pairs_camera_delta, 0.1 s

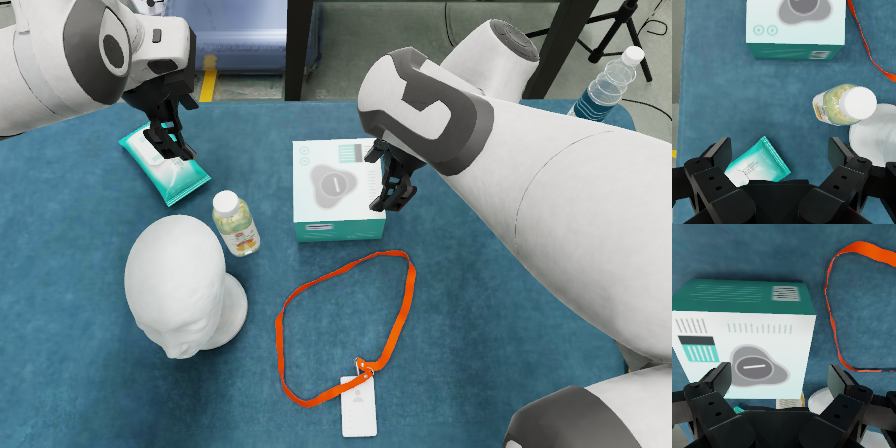R 61 -69 799, -42 41 81, 6 90 -42, 85. L -225 -146 747, 22 36 91, 7 92 -38, 85. Camera 861, 0 -40 -91

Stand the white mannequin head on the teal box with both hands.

R: position x=-18 y=+22 z=-19 rotation rx=+1.0 ry=-0.2 rz=+1.6 grip=+1 | L: position x=-34 y=+30 z=-21 rotation rx=-1.1 ry=+2.7 rz=-0.3
